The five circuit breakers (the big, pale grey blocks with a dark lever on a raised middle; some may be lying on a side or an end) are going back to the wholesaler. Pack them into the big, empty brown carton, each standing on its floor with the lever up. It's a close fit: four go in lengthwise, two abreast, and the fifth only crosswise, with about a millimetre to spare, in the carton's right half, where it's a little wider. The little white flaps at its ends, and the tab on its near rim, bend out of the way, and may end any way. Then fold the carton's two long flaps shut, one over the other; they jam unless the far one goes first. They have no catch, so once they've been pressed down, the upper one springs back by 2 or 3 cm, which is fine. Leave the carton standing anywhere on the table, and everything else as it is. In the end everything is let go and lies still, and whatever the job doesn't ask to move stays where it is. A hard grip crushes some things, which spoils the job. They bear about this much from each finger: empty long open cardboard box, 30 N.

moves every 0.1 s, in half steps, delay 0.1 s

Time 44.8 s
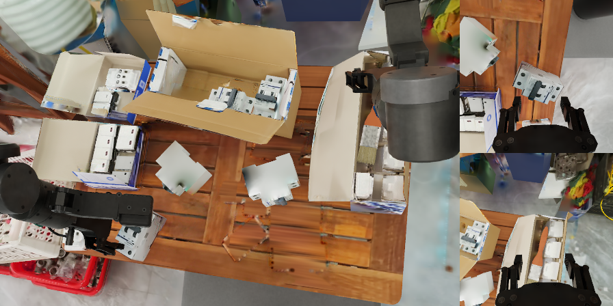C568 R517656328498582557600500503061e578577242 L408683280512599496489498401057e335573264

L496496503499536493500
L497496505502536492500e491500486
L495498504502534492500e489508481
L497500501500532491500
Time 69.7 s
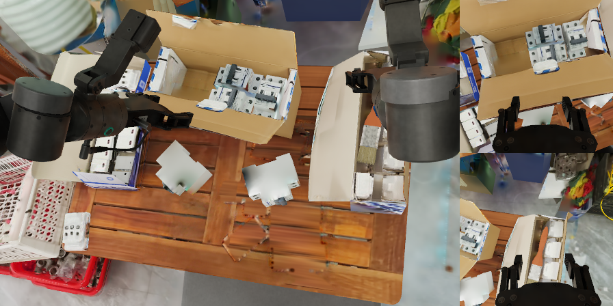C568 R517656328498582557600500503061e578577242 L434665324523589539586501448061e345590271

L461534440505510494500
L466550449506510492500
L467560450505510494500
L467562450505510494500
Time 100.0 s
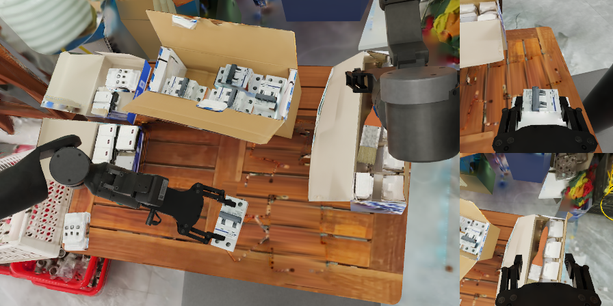C568 R517656328498582557600500503061e578577242 L452691282586544473470501405052e349608263

L493510496493488487490
L496516500498494495490e506518485
L503510504e507516490
L500508500
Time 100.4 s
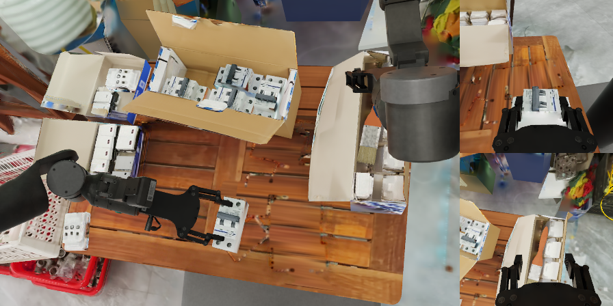C568 R517656328498582557600500503061e578577242 L451692282591535478476501403052e349611261

L498508499
L498508499
L498508499
L498508499
L498508499
L498508499
L496508498
L496508498499500502516
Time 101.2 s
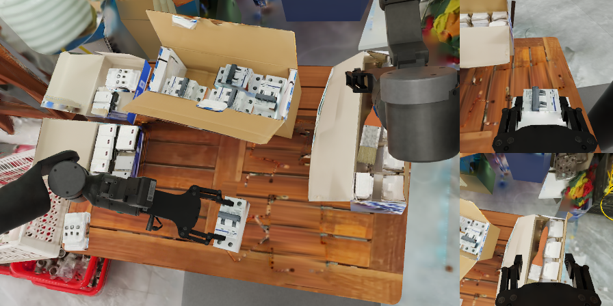C568 R517656328498582557600500503061e578577242 L452692282591535478476501403052e350612260

L496508498499500502516
L499504497499500502512
hold
hold
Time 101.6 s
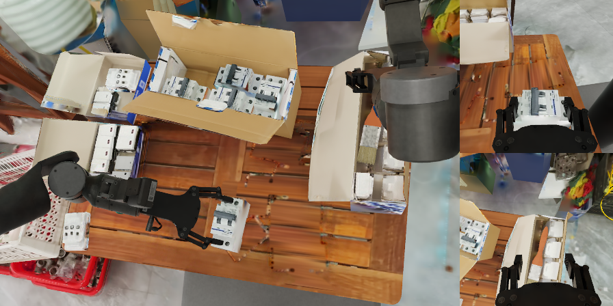C568 R517656328498582557600500503061e578577242 L451693282591536478477500403066e350612260

hold
hold
L500500500502500510500
L500500500503500520500
L501496503507500526500
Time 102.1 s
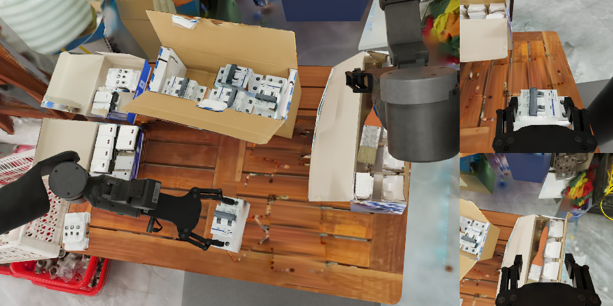C568 R517656328498582557600500503061e578577242 L451694282589541479477500403066e349611260

L501496503509502531500
L501492503510502532500
L501492503510500532500
L502494501509500531500
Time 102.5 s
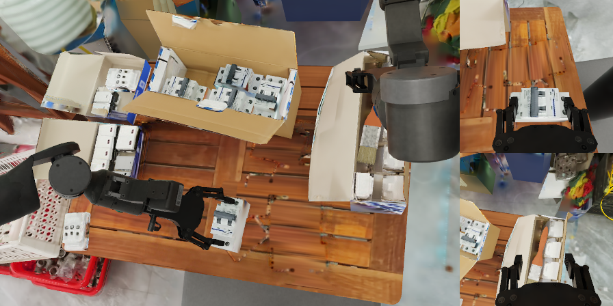C568 R517656328498582557600500503061e578577242 L451695282576562482477500403066e345605262

L503494499509502531500
L502494501509502531500
L506494501509502531500
L506496501510502532500
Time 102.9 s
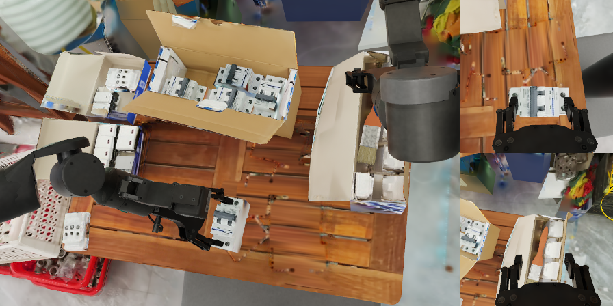C568 R517656328498582557600500503061e578577242 L450695282561578485477499403066e345603264

L506496501511502531500e528512524
L504498500509502531500e535514527
L507498499507500530500
L507498499509502531500
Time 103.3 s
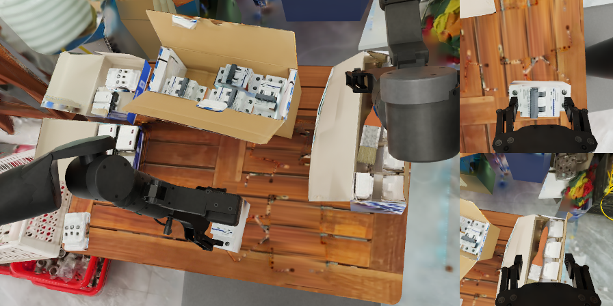C568 R517656328498582557600500503061e578577242 L449696283537593491477500403066e352605270

L504500500509502531500
L507498499504502518500
L506498501
L498500504
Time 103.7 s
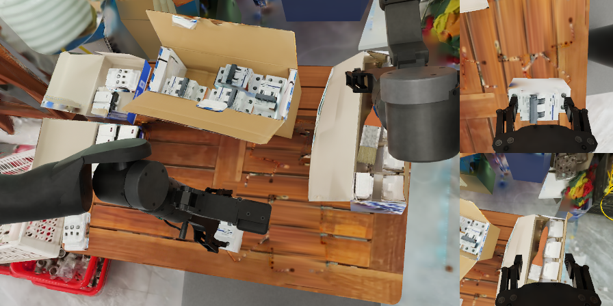C568 R517656328498582557600500503061e578577242 L450696282521598495476500403066e361607277

hold
hold
L497500501500500500472
L499500502500500500472
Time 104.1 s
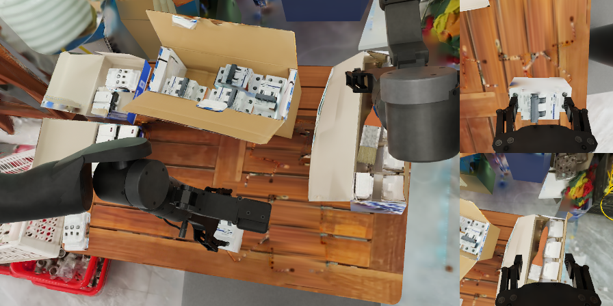C568 R517656328498582557600500503061e578577242 L450696282521598495476500403061e361606277

L500500500500500500482
L500500500500500500488
L500500500500500500487
L500500500500500500487
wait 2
L500466500
L500430500
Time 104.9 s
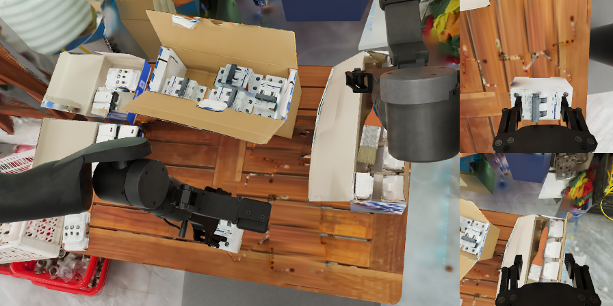C568 R517656328498582557600500503061e578577242 L449695282520598495477500403052e360606277

L502400514503492495490
L497390528504482493490
L491408540504472493490
L489426548503466490490
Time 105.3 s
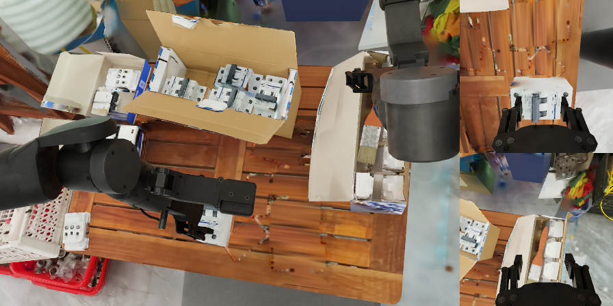C568 R517656328498582557600500503061e578577242 L448678285522597497486500401052e356600277

L482434552505462491490
L480434557506462492490
L479436554506464492490
L480436553506462492490
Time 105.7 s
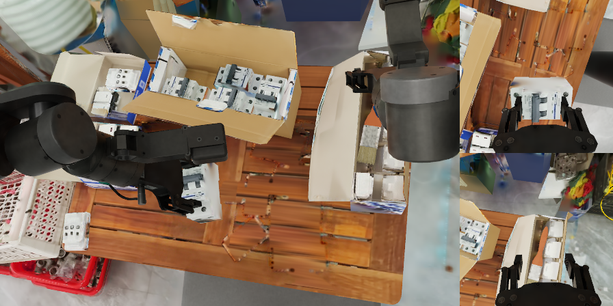C568 R517656328498582557600500503061e578577242 L445666292528596503510500400052e350591277

L480436553506462492490
L482438553506464492490
L479452559505464491490
L477466562504462493490e483466494
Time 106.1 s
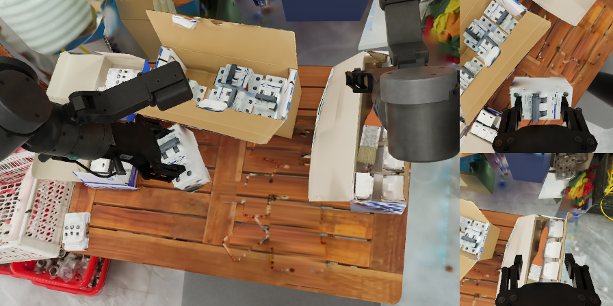C568 R517656328498582557600500503061e578577242 L441653304531594514540501408052e344586273

L472482569503460495490e487462498
L466490575504464497490
L477496549501478498490
L479498545501476498490
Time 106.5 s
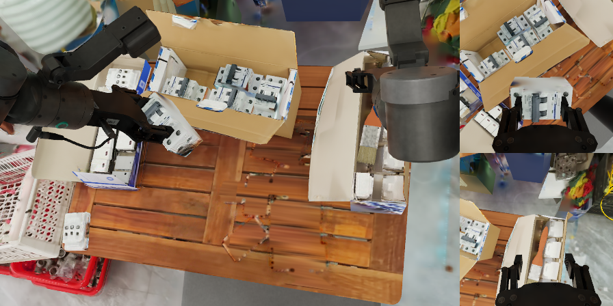C568 R517656328498582557600500503061e578577242 L435650316530593522561499421052e342582272

L476496560500468496490
L480496548502476496490e500480504
L482494549504476497490e502480505
L475498557501468498490
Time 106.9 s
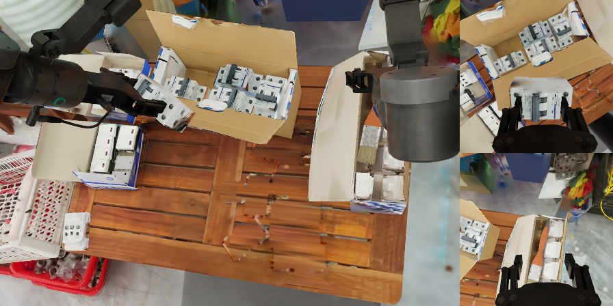C568 R517656328498582557600500503061e578577242 L431650325527592527575498434052e342580273

L480498548501476498490
L486508536500480500490
L487516534500474500490
L486520531499476502490
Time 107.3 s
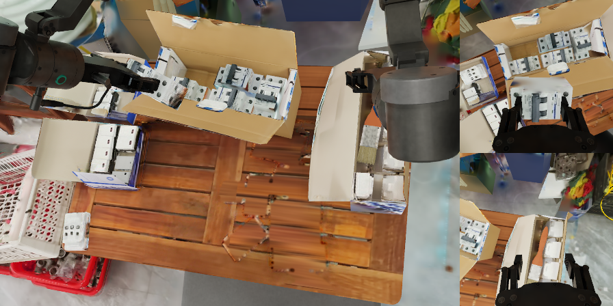C568 R517656328498582557600500503061e578577242 L427651334522592532586497449052e343580274

L494524517496484503490
L499522511498486504490
L499520506498488504490
L500518504499492502490
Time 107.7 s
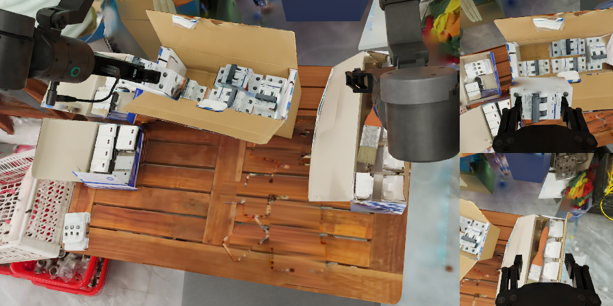C568 R517656328498582557600500503061e578577242 L425656338516593533592499460052e346581277

L497516505499492502490
L497514505498492504490
L500512504499492502490
L500512504499492502490
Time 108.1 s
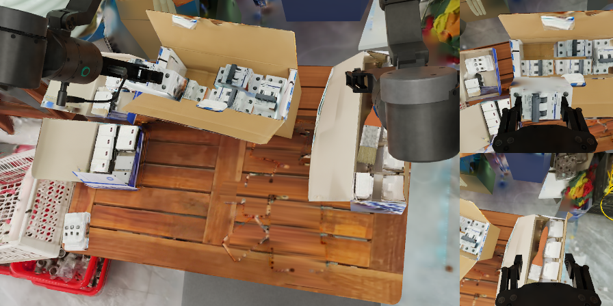C568 R517656328498582557600500503061e578577242 L425659339512594533594500466052e348583278

L499510502
hold
hold
hold
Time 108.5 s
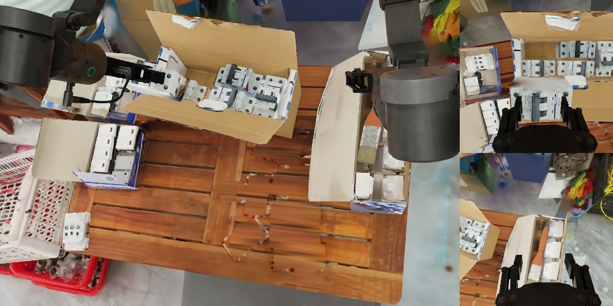C568 R517656328498582557600500503061e578577242 L425661339510594533595500468052e350583279

hold
L510506528
L519514555498500499490
L516510544
L514508548499500502490
L518514561
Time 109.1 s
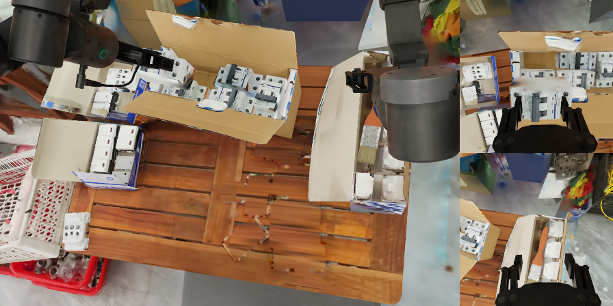C568 R517656328498582557600500503061e578577242 L427663347510594531595500468052e355585283

L521514565497500501490
L514532543492498503490e553522525
L510548530487500504490e556526522
L505558512485500503490
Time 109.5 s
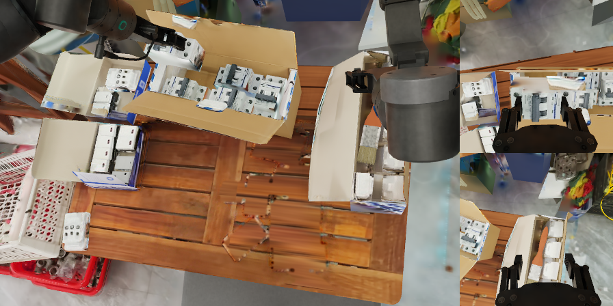C568 R517656328498582557600500503061e578577242 L431669357509596527595500468052e365587289

L502552510489498503490
L498556504494500504490
L500560500
L499538497
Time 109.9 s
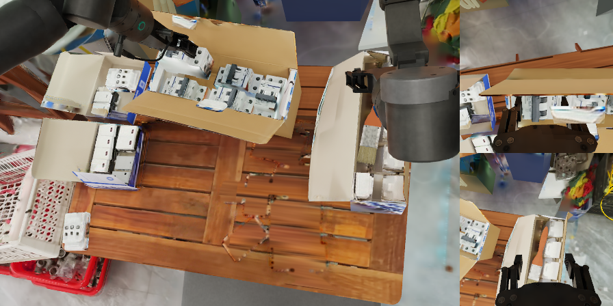C568 R517656328498582557600500503061e578577242 L431680359507597521595500468052e373591291

L499534497
L500536500
L499540497
L499528497
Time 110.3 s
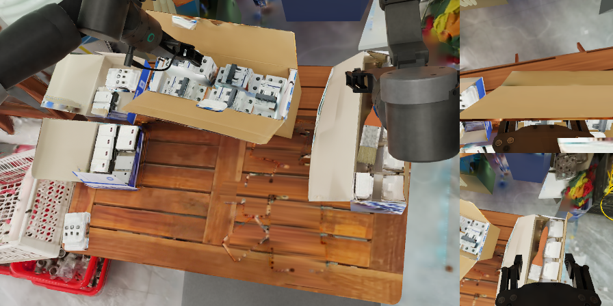C568 R517656328498582557600500503061e578577242 L431688359507598521595500468052e375595291

L500522500
L500520500
L501518498
L501516498
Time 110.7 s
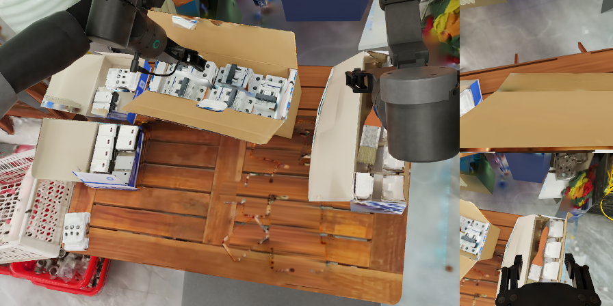C568 R517656328498582557600500503061e578577242 L431692359507598521595500468052e377596290

L500510500e509494505
L500510500e509494505
L498510504
L498510504
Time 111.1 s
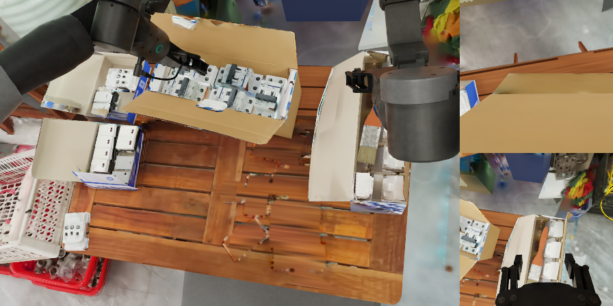C568 R517656328498582557600500503061e578577242 L431695359507598521595500468052e378596291

L500506500
hold
hold
hold
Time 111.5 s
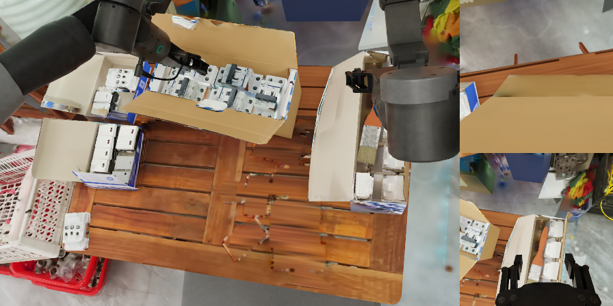C568 R517656328498582557600500503061e578577242 L431695359507598521595500468052e379596291

L500500500498500499514
L500498500498500499510
L498470499499500502507
L500444500
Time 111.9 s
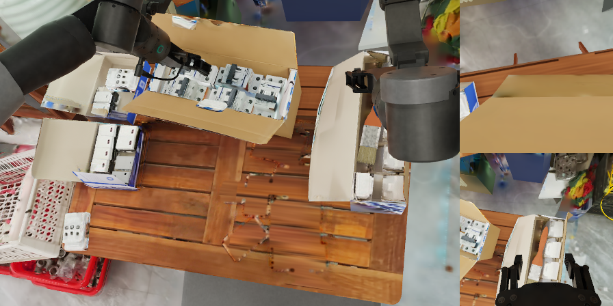C568 R517656328498582557600500503061e578577242 L431695358506598520595500468061e378596291

L507410508504500497500
L507392508506500496500
L516382517513502496500
L527384523519502494500
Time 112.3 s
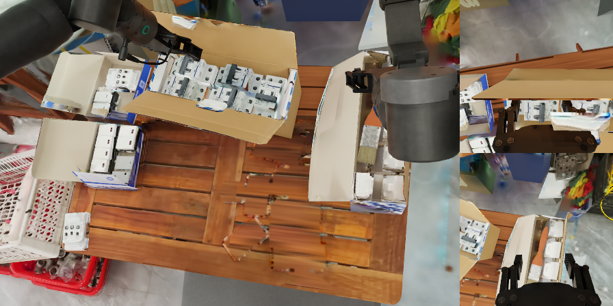C568 R517656328498582557600500503061e578577242 L432678359507597523595501469061e373590291

L534390531520502492500
L535394536518502491500
L530442551512500495500e524494510
L525488565505500498500e550506517
